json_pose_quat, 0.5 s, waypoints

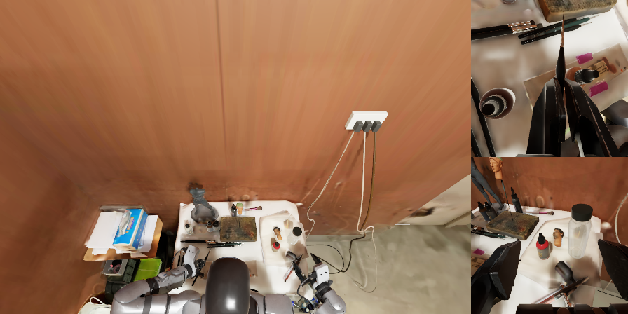R 171 -281 184, 90 37 -25, 37 -93 -6, 80. L 182 136 98, 50 -46 -73, -35 -88 31, 6. Camera -54 -10 1087, 65 1 -76, 1 -100 0
{"right": {"position": [0.171, -0.281, 0.184], "rotation": [0.138, -0.779, -0.130, -0.597], "gripper": 0.080}, "left": {"position": [0.182, 0.136, 0.098], "rotation": [0.210, 0.923, -0.124, 0.298], "gripper": 0.006}}

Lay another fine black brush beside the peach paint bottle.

{"right": {"rotation": [0.138, -0.779, -0.130, -0.598]}, "left": {"position": [0.153, 0.140, 0.060], "rotation": [0.200, 0.929, -0.039, 0.310], "gripper": 0.000}}
